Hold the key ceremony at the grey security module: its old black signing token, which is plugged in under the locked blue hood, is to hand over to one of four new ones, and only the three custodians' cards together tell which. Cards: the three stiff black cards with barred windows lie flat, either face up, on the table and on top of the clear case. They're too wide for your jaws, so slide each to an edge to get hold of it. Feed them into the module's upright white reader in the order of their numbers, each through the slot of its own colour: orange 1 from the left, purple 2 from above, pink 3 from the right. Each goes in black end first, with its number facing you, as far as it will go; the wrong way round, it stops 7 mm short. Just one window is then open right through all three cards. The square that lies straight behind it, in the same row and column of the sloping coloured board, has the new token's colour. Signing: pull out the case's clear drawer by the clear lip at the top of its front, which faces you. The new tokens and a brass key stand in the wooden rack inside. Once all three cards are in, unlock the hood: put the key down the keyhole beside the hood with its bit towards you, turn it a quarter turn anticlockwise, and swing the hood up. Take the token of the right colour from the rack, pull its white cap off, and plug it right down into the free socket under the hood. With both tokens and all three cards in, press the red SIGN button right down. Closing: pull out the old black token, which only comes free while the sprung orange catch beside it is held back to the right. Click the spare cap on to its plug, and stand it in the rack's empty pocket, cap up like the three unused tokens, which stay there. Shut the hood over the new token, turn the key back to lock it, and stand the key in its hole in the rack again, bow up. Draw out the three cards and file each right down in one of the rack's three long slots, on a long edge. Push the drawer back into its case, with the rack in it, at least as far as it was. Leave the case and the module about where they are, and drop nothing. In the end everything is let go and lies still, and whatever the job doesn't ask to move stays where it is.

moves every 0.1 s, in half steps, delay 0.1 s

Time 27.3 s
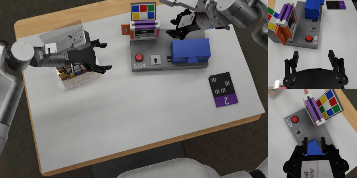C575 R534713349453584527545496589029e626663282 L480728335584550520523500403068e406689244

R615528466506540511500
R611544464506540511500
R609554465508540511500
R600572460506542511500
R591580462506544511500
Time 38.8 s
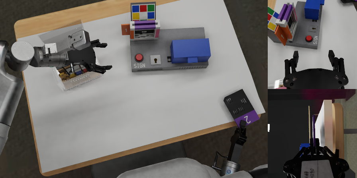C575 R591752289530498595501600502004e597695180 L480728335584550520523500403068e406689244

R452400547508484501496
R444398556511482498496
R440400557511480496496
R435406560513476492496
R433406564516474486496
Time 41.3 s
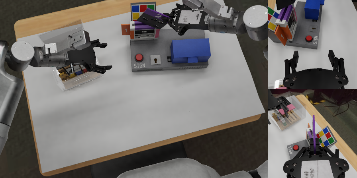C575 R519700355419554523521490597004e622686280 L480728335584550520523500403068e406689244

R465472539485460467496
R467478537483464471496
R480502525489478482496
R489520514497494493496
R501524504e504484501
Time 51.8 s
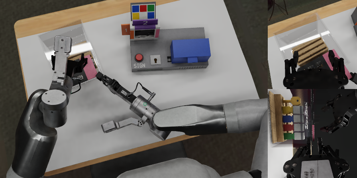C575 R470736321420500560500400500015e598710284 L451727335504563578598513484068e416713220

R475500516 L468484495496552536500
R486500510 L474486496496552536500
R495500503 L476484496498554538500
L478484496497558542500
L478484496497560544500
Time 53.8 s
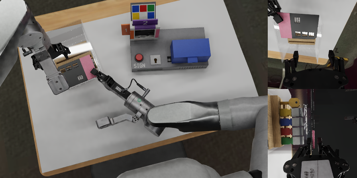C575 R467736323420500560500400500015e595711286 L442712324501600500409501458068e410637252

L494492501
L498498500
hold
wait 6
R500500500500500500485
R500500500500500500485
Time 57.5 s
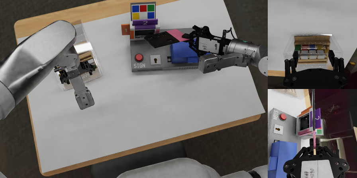C575 R542713345421549537493433574004e638663261 L457735319500600500408500460068e419632259

R575532561441512478496
R557542560439512476496
R529554556442512472496
R515564557444512469496e418558616
R489558545458508473496e416540604
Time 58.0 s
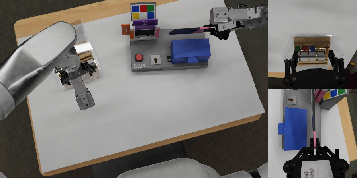C575 R557729358442581507491486599004e629672278 L457735319500600500408500460068e418634259

R474548536469508479496
R469524517484502487496
R461504506494500497496
R480498501
R494500501e499488504
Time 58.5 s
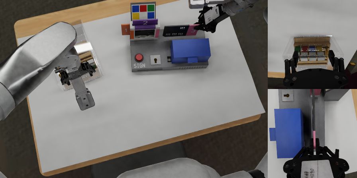C575 R550735362450587496494501600004e617676292 L457735319500600500408500460068e418634259

Re502488500
R506498503
R504498503
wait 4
R498500498
R494498497
R490498496
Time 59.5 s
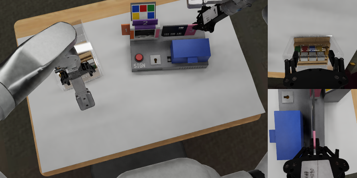C575 R550735362450587497494500600004e617675292 L457735319500600500408500460068e418634259

R488498498
R490500498e502484502
R494500499e502484502
hold
hold
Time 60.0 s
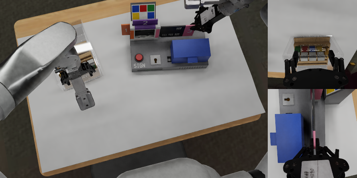C575 R548735362450587496494501600004e616673293 L457735319500600500408500460068e418634259

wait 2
R494498499
R488498498
R484500497
R482500499
R488500498e497486504
R494500499e500486502
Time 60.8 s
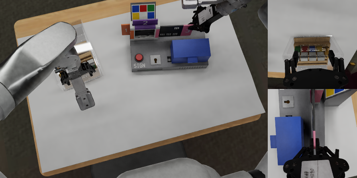C575 R545734362450587496494501600004e616673293 L457735319500600500408500460068e418634259

hold
hold
hold
R486498500
R470496497
R450496498
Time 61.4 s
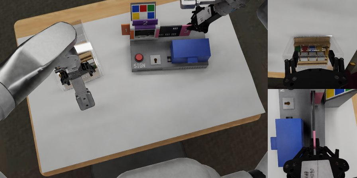C575 R543734361451587497494501600004e615672295 L457735319500600500408500460068e418634259

R442498496
R438498496
R438498496e475492518
R446498497e479488517
R460498497
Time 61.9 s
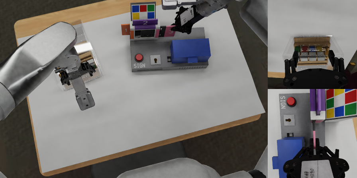C575 R530734361450587497494501600004e610672298 L457735319500600500408500460068e418634259

R470500499
R474500498
R484500499
R494498499
hold
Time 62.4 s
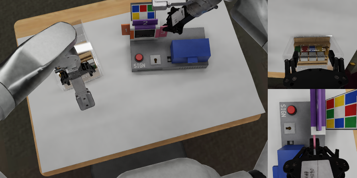C575 R525734360450587497494500600004e607671300 L457735319500600500408500460068e418635260

hold
R498500500500500502518 L500512500
R498500500500500502518 L500526500
R506488501500500500515 L500532500
R514476500 L500532500
R522462504 L500530500
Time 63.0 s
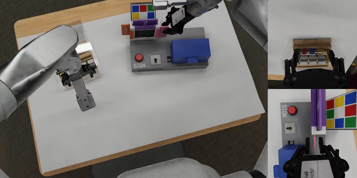C575 R526732360450587496493501600020e607670300 L457740319500600500408500460068e418637261

R526456504 L500530498e493528505
R515470505e511474496 L500518500e491522503
R504488503e504482499 L502506498
hold
hold
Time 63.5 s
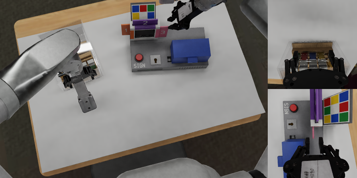C575 R529726361450587497494500600021e609666299 L457744319500600500408500460068e417640262

hold
hold
L500500502502498500479
L500500502502498500479
L500500500500500500486
L500500500500500500486
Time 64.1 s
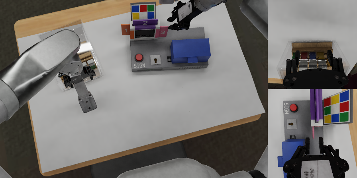C575 R529726361450587496494500600021e609666299 L457744319500600500409500459062e417640261

L500500500500500500486
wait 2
L507500485
L513498470
L523498447
L529500434
L532500426
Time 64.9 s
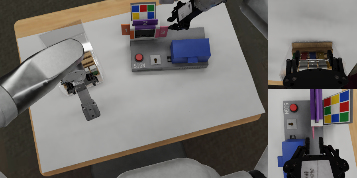C575 R529726361450587496494500600021e609666299 L461744310500600501409500459062e415639259

L532498426
L532498426
L532498426e484502485
L529498438e488504488
L525498447
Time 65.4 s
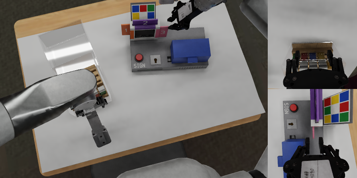C575 R529726361450587496494500600021e609666299 L469744292500600500409500459062e412637255

L521498459
L518498466
L511498482
L505498495
hold
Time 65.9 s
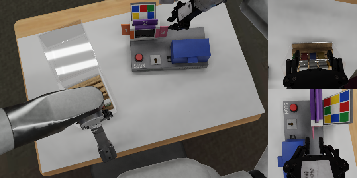C575 R529726361450587496494500600021e609666299 L472744285500600500409500459062e411637254

hold
hold
hold
hold
hold
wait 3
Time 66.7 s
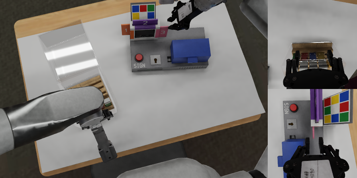C575 R529726361450587496494500600021e610666299 L472744285500600500409500459062e411637254

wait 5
R498482489514480500500 L500500500500500500514
R495464479528462501500 L500500500500500500508
R485450465536446500500 L498500500500500500506
R477448458543438499500
R463454451543434497500 L498494498
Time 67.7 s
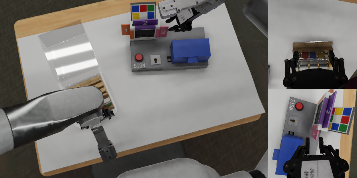C575 R525717353451587501453473584021e613663297 L472744286500600501409501459068e410637253

R456462448541434497500 L498484498
R445470442541432497500 L497474493499496496500
R439476439541430497500e489472508 L494468489498492489500
R430484434537428494500e477472514 L485476479497480479500
R428492433538430492500 L478486474497470469500e436524408
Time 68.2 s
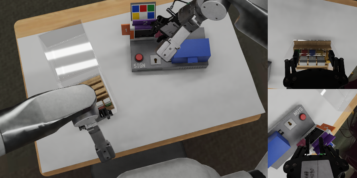C575 R513712340453588503417455533021e611659298 L471738284509600500412508453068e405638243

R418500432535428496500 L471494467494462463500
R416506429533428495500 L467496466495456459500
R413512427534426493500 L463498467495452455500e442590334
R409516424532426493500 L459498469496450453500e467602322
R409522424529426495500 L456502472496448451500
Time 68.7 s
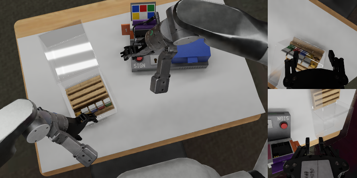C575 R492714323456590502417460461021e597657305 L463736277544589508443534425068e393652211

R409526426527424496500 L457506477496448449500
R412532429525424496500 L457510481495450446500
R412534431523426496500 L458514483494452448500
R416536433521428497500 L460520487492452448500
R421536436517428497500 L464524486491454446500e514490466
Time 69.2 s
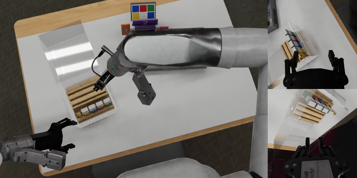C575 R470722306461592495463480409021e575660310 L454736274573561532500547412068e396665183

R438530447512442498500 L468530485489458445500e498476498
R448524457508454501500 L475538478485462445500
R461522467506458501500e450460496 L487540478483464444500
R468524474511456498500e448460493 L494544475481464444500
R467526476511452498500 L507544473480468450500
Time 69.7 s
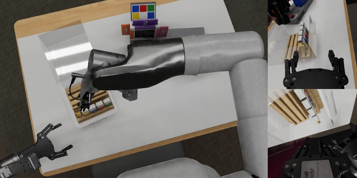C575 R458729295466593487508489401021e558661309 L448740273578523558553526419068e395664185

R466526472508450499500 L515546468479470454500
R473524479506456499500e446440481 L521534471484478465500
R482522487506462499500e455446480 L521534469486486473500
R491512503508480499500 L513518482492492487500
R497504504 L508514487494500497500e501510492
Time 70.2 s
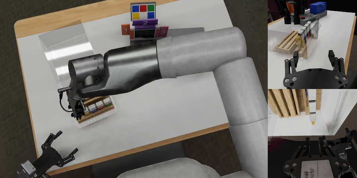C575 R453734290472594480542493409021e547652306 L450746269570509571571501430068e392666198

L503506494e503506484
L501506494
L501506492
L501504494
L503504496
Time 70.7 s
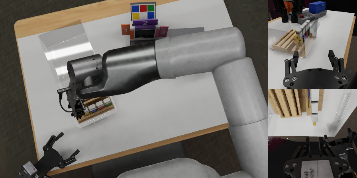C575 R453734290472594480542494409021e547652306 L451746269570509571571501429068e392667197

L503504496
L503504496
L503504496
L503504496
L503504496
L503504496
L503504496
L501502496
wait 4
R502520500497502504500
R506540503497502508500
R510548502495502505500
R510546502
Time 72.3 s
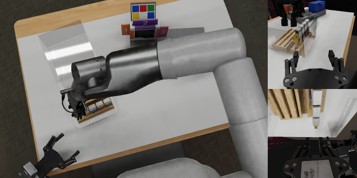C575 R453740291468593480542494409021e548655307 L451747268570509570571501429068e392667197

R506538499
R504534501
R502528502
R500526502
R500516502
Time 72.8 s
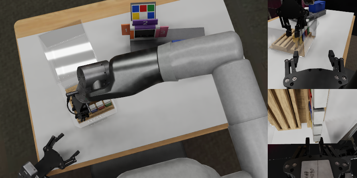C575 R453748290468592479542494409021e549660307 L451747268570510570571501429068e392667197

R502506502e504514501
R502504500e504512501
hold
hold
hold
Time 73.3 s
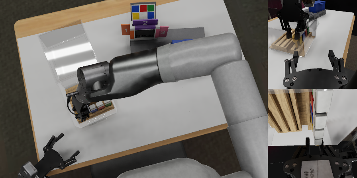C575 R453748291468592479542494409021e548662307 L451747268570509570571501429068e392667197

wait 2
R502500500500500500479
R502500500500500500479
R500500500500500500488
R500500500500500500493
R500500500500500500493
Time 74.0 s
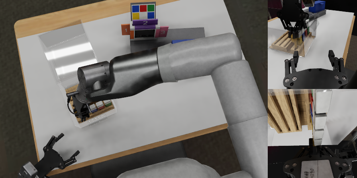C575 R453748291468592479541494409007e549661308 L451747268570509570571501429068e392667197

R500500500500500500493
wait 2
R500492502
R499484504
R499470506
R501460508
R499436506
R499418504
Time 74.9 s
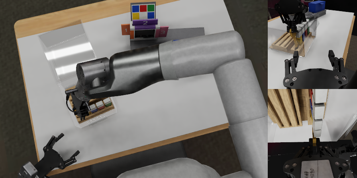C575 R454741291469592478541493409007e550657308 L451747268570509570571501429068e392667197

R495406503
R497404504
R525416522501518496493
R554428543499536492493
R572454556499546492493e572472508
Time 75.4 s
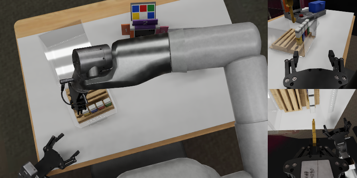C575 R459720295470594482529491405007e557647308 L451747268570509570571501429068e392667197

R578474557501548492493e574478504
R589496565504550488493
R587506561504550490493
R591518564504556490493e566444482
R596526571506560491493e559430473
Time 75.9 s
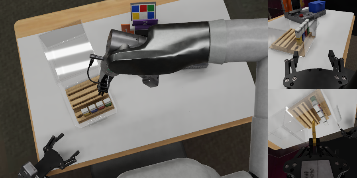C575 R479719309471596495481489402007e574642308 L451747268570509570571501429068e392667197

R604534582510564489493
R603538578508568491493
R599542573507572493493
R595540573509576495493
R589536563507576497493
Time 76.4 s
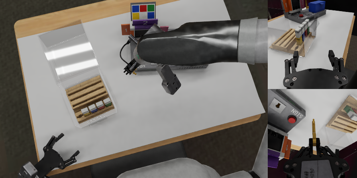C575 R503728329481597517426497433007e586634303 L451747268570509570571501429068e392667197

R582530558507576497493e533522499
R565518551507572497493e522524504
R550514539506566501493
R532512530506548501493
R523516520504532499493
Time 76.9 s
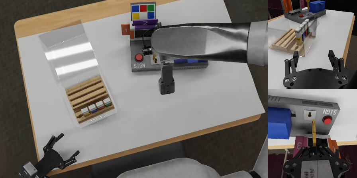C575 R518733341496595530401500488007e591637303 L451747268570509570571501429068e392667197

R511526510502514498493
R504536503
R504524499
R504510499
hold
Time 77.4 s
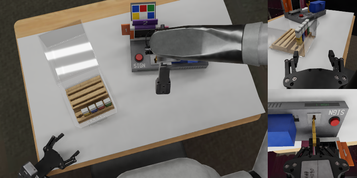C575 R519738342499595531400501494007e590639304 L451747268570509570571501429068e392667197

hold
R500504502
R498508502
R498510500
R500510500
R500506502
R502504502
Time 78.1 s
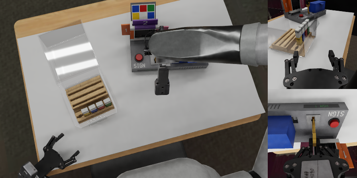C575 R519740341499595531400501494007e589640305 L451747268570509570571501429068e392667197

hold
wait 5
R500504500
R500510500
R500520500
R500524500
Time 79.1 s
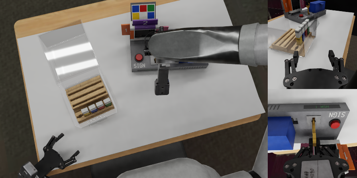C575 R519742342498595531400501494007e588641305 L451747268570509570571501429068e392667197

R500524500
R500520500
R500512500
hold
hold
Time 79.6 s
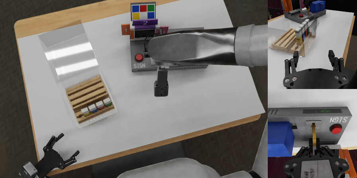C575 R519745342498595531400501491007e589642305 L451747268570509570571501429068e392667197

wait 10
R500502500500482500493
R500502500500462500493
R500502500500448500493
R500500498500440500493
R502500498500438500493e544518489
R502500498500440500493e544526491
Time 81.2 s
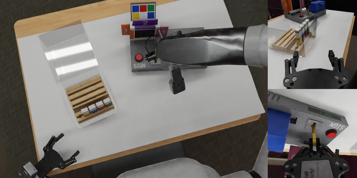C575 R518745341483595527418502442007e594642304 L451747268570509570571501429068e392667197

R503502496498440502493
R502502498498440500493
R502500498498440500493
R504500499498440500493
R504500499498442500493e506508499
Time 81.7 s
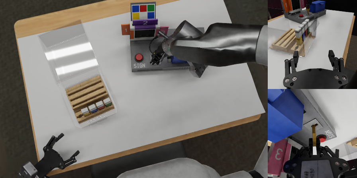C575 R518745341471595514459501409007e598645303 L451747268570509570571501429068e392667197

R504502499500440500493e498504502
R504502501500442500493
R504500501500444498493
R504500501500456498493
R504500503500468498493e493510505
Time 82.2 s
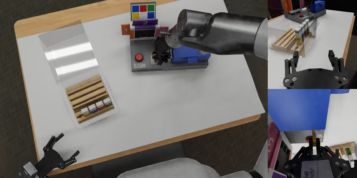C575 R518745340468595498509501400007e597644303 L451747268570509570571501429068e392667197

R502500502500484498493e501514504
hold
hold
hold
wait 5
R502500502500502500514 L503482509495502505460
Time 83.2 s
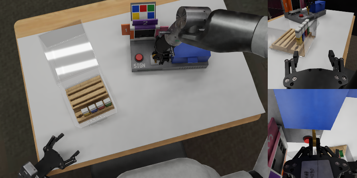C575 R518745340469595495517501401007e596645304 L451747268570509570571501429068e393666194

R502500502500502500513 L503464517492504511460
R500490498500500500511 L503444531493504517470
R497478493 L507442534490506521489
R497456495497504504500e520494489 L514440537492506521500
R496440497497512508500e529494486 L518446539490508523500e518480462
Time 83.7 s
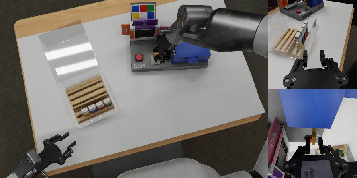C575 R519741340470595496514500401019e599645302 L453738273571529564566502425027e396660181

R498452502491538515500 L524454538488510524500e509486483
R499472504484560522500 L529462535486512526500
R510486500480566525500 L535470536485512528500
R513488496478566525500 L536468542487512528500
R515490492476566524500 L542474541487514528500
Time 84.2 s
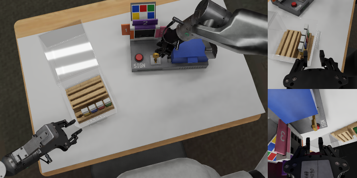C575 R521733343452588505459483410019e613651294 L460731283565558549558505418027e396660184

R518490491475566526500 L542480541485514530500
R522492487475566528500 L543486544483512532500
R523492486475564530500 L545490546485514532500
R528494480473562530500 L549496545484514534500
R532496481473562530500e554532430 L547502548482512538500
